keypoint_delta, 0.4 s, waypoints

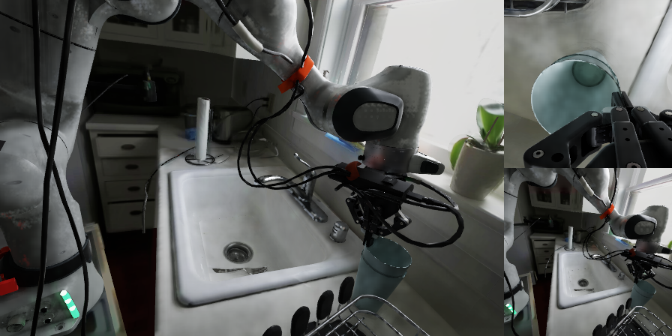R 293 338 416, 7 99 -10, -59 12 80, 3. Camera 493, 5 42 91, 99 -11 0

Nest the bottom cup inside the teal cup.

R506504500501500503506500496
